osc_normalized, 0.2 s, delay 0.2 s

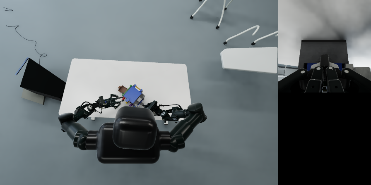R 287 -96 67, 44 56 -71, -79 62 0, 3. L 330 95 119, 36 -90 -24, -93 -37 0, 29. Camera 10 -45 1283, 31 0 -95, 2 -100 1

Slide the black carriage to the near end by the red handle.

[-0.016, -0.018, 0.002, 0.000, 0.000, 0.000, 0.93, 0.000, 0.000, 0.000, 0.000, 0.000, 0.000, 0.36]
